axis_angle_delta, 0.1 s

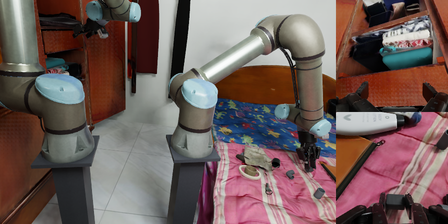R 52 -842 39, -48 -3 -88, -13 99 4, 35. L 633 290 508, 46 68 -57, -83 56 0, 88. Camera -568 8 591, 90 -19 -40, -17 -98 8

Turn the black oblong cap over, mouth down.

right position: 0.6 0.1 -0.2; rotation: -0.15 0.99 -0.02 18.3; gripper: 0.0
left gripper: 8.7
